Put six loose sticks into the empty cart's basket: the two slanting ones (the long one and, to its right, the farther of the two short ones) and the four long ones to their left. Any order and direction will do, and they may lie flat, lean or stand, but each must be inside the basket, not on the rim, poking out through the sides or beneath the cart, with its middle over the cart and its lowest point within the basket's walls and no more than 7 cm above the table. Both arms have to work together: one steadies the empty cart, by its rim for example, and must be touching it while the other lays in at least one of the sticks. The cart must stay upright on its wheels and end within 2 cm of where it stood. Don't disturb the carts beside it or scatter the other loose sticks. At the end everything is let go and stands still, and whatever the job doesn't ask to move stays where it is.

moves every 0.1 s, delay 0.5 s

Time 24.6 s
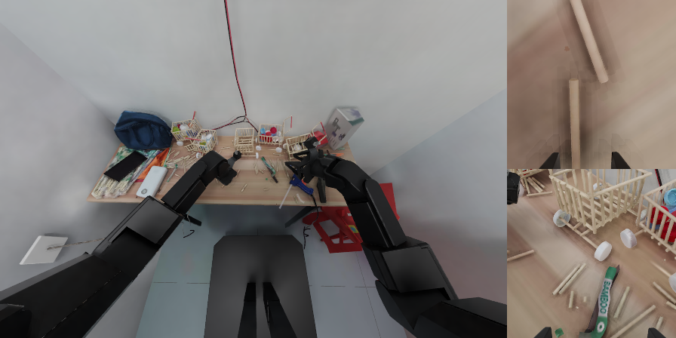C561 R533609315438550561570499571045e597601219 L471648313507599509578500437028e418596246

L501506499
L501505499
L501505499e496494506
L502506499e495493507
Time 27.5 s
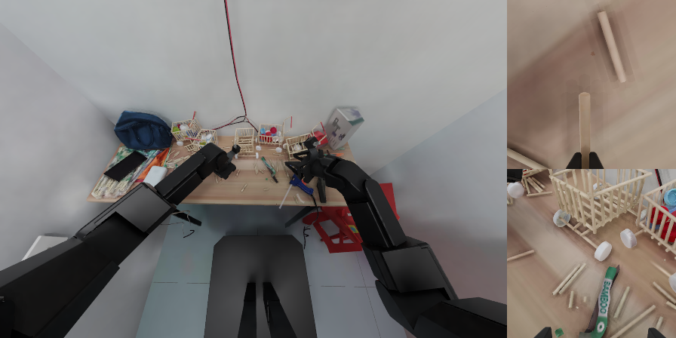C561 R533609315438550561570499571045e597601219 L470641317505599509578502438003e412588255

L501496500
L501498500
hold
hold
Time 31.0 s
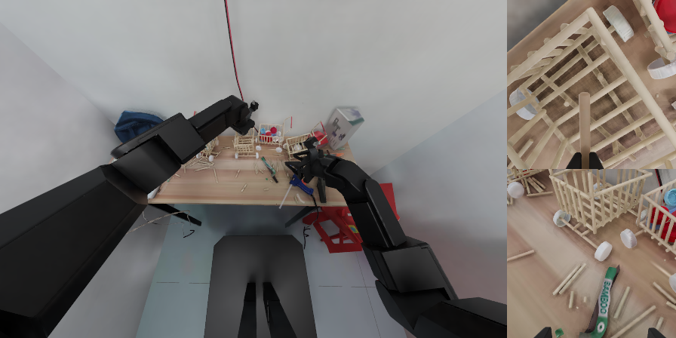C561 R533609315438550561570499571045e597601219 L489625362508597522578508438003e434565293

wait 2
L501506499
L502512498499500499500
L501521497
L499527497
L497527496
L496525494
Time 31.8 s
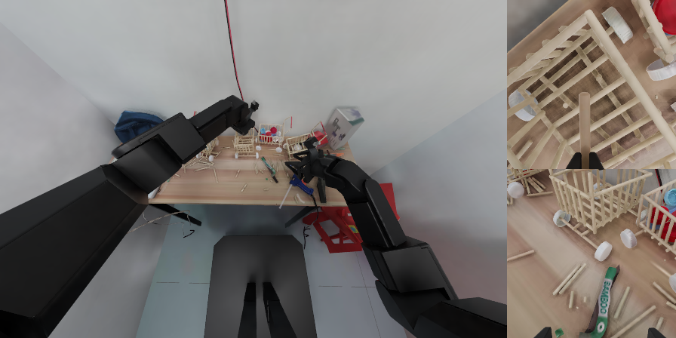C561 R533609315438550561570499571045e597601219 L490626362508597522578508438003e435565293

L496518494
L497510495
L499506495
L499505495
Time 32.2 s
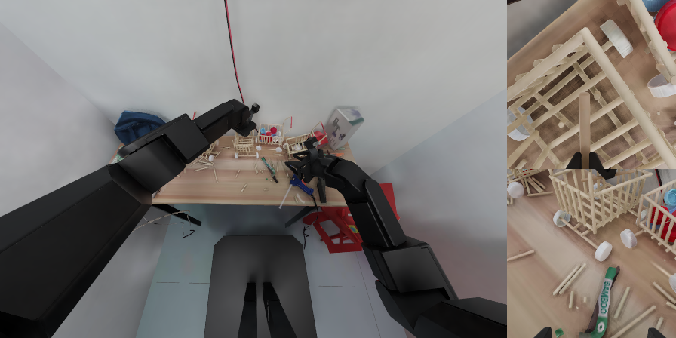C561 R533609315438550561570499571045e597601219 L491630363510597523578507437003e437565293

L499505495
L499505495
L500504496
L500502498
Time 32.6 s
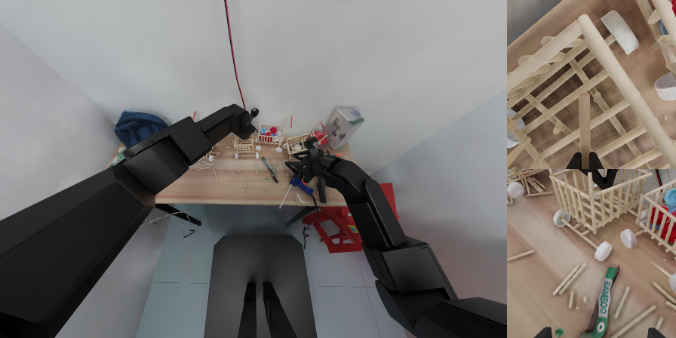C561 R533609315438550561570499571045e597601219 L490634363509597522578507438003e439566293

hold
hold
L500500500500500500519
L500499500500500500519
L500499500500500500512
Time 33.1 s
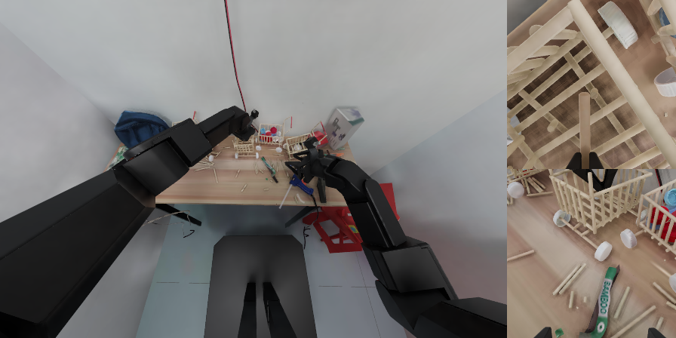C561 R533609315438550561570499571045e597601219 L490636362509597522578507438003e439567293

hold
hold
hold
hold
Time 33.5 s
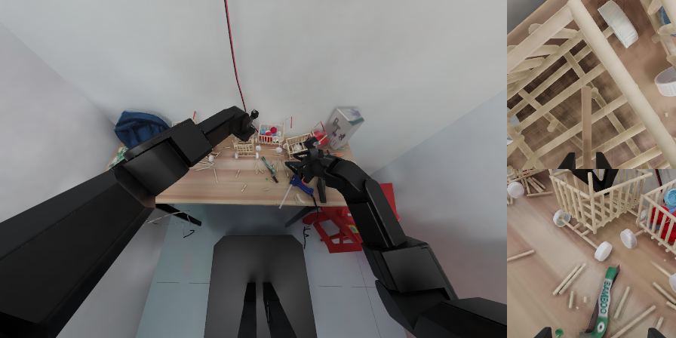C561 R533609315438550561570499571045e597601219 L490636362509597522578507438015e439567293

L500492500
L500484500
L500474501
L497468504
L492467505
L491465506502498498500
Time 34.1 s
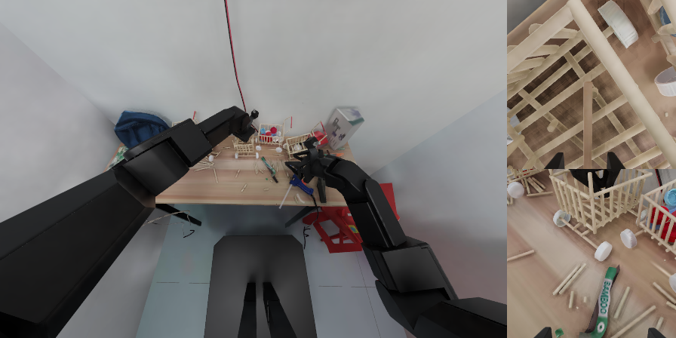C561 R533609315438550561570499571045e597601219 L490636362508597521578507438021e438567293

L493465499503499498500
L493469491502499498500
L490481475503497496500
L488490464504494495500
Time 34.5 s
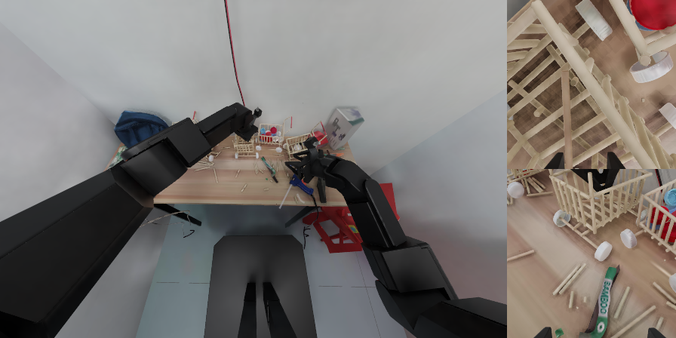C561 R533609315438550561570499571045e597601219 L492631359507598519576507436021e437566292

L485507451504492494500e462522466
L486511450506490493500e465522463
L484516453507490494500
L487525452506490493500
